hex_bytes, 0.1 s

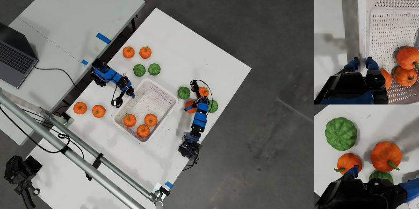R 238 1189 315, 9 95 29, -87 21 -44, 95. L -139 1184 351, 18 98 -13, 78 -22 -59, 14. Camera 1282, 0 97 25, 100 0 0

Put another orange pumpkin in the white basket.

80C8258748237DE7F7213800800800800800800FFF
